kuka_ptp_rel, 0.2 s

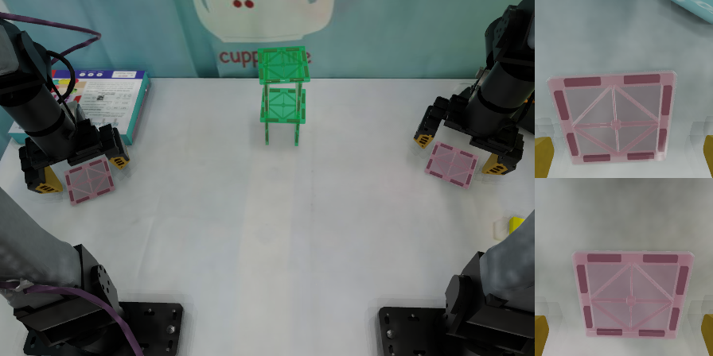R joints -13 100 59 -48 -2 14, 286 -292 33, 1 3 -100, -46 -89 -3, 93. L joints 22 96 52 -47 2 -3, 243 322 27, 0 -4 -100, 43 -90 3, 92. Camera -91 3 548, 53 3 -85, 3 -100 -2

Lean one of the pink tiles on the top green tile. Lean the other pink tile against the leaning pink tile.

R: PTP_REL {A1 0.01, A2 -0.12, A3 -0.11, A4 0.02, A5 -0.01, A6 0.03}
R: GRIP(93.0)
L: PTP_REL {A1 0.17, A2 0.18, A3 0.20, A4 -0.20, A5 0.23, A6 -0.03}
L: GRIP(92.6)
